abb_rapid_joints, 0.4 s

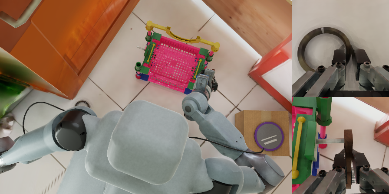R joints -46 53 -34 110 71 -27 73, 432 -152 210, 64 -16 -75, 5 -97 25, 10. L joints 110 -47 -7 -72 -28 -31 1, 87 343 9, 67 -25 -70, -35 -94 0, 10. Camera 1 -3 1792, 15 6 -99, 37 -93 0
T_ROB_R: MoveAbsJ [-46.0,52.9,-33.5,110.1,71.4,-26.9,73.1], vmax, fine, tool0;
T_ROB_R: g_MoveTo 9.9;
T_ROB_L: MoveAbsJ [109.9,-47.1,-6.6,-72.2,-28.4,-31.4,0.8], vmax, fine, tool0;
T_ROB_L: g_MoveTo 9.6;

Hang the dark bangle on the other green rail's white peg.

T_ROB_R: MoveAbsJ [-45.7,53.5,-33.7,110.0,71.7,-27.3,72.1], vmax, fine, tool0;
T_ROB_R: g_MoveTo 0.0;
T_ROB_L: MoveAbsJ [109.8,-47.0,-6.6,-72.2,-28.4,-31.5,0.7], vmax, fine, tool0;
T_ROB_L: g_MoveTo 0.0;
